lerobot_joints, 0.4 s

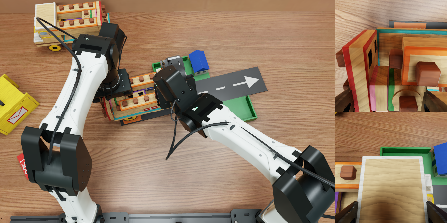R joints 42 101 73 -21 19 21, 384 19 159, 69 16 -71, 24 -97 1, 63. L joints -11 111 97 -78 -2 -25, 353 187 144, -1 4 -100, 24 -97 -4, 63. Camera 31 40 899, 34 -1 -94, -2 -100 0
{"right_j1.pos": 42.3, "right_j2.pos": 101.0, "right_j3.pos": 72.6, "right_j4.pos": -21.2, "right_j5.pos": 19.3, "right_j6.pos": 20.5, "right_grip.pos": 67, "left_j1.pos": -10.6, "left_j2.pos": 110.8, "left_j3.pos": 97.2, "left_j4.pos": -77.8, "left_j5.pos": -2.2, "left_j6.pos": -25.0, "left_grip.pos": 67}

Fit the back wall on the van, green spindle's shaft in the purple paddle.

{"right_j1.pos": 42.4, "right_j2.pos": 100.7, "right_j3.pos": 72.1, "right_j4.pos": -20.6, "right_j5.pos": 19.5, "right_j6.pos": 20.9, "right_grip.pos": 23, "left_j1.pos": -10.8, "left_j2.pos": 110.6, "left_j3.pos": 96.3, "left_j4.pos": -76.5, "left_j5.pos": -1.3, "left_j6.pos": -25.2, "left_grip.pos": 24}
